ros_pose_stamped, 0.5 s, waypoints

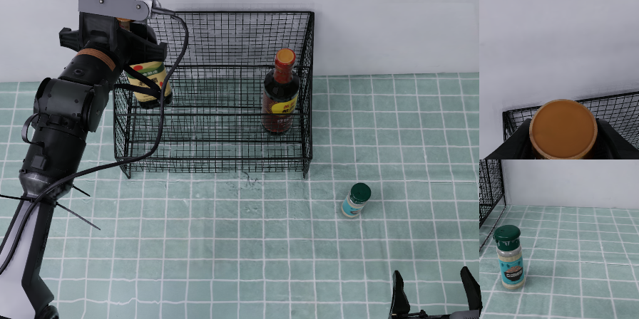R 184 -292 164, 97 1 -25, 3 -100 5, 100. L 526 161 371, 86 -17 -47, -19 -98 -1, 32. Camera 36 12 1033, 38 -1 -93, -2 -100 0
right_pose: {position: {x: 0.1839, y: -0.2921, z: 0.1642}, orientation: {x: 0.791, y: 0.025, z: 0.612, w: 0.010}}
right_gripper: {position: 0.0998}
left_pose: {position: {x: 0.5263, y: 0.1610, z: 0.3707}, orientation: {x: 0.854, y: -0.085, z: 0.511, w: 0.047}}
left_gripper: {position: 0.0325}

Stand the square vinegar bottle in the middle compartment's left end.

left_pose: {position: {x: 0.5266, y: 0.1640, z: 0.2927}, orientation: {x: 0.852, y: -0.081, z: 0.514, w: 0.047}}
left_gripper: {position: 0.0000}
